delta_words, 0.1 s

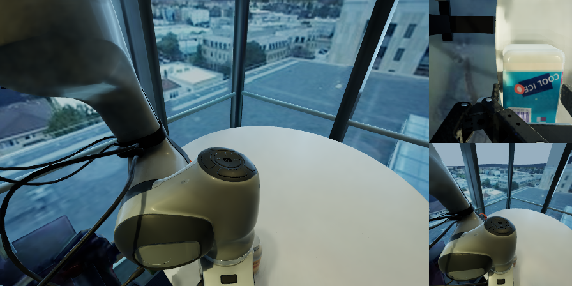R 10 489 190, 0 100 0, 65 0 76, 72. Camera 516, 0 53 85, 100 0 0

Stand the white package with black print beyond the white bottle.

R left 2 up 50 away 2 tipaway 0 close 1
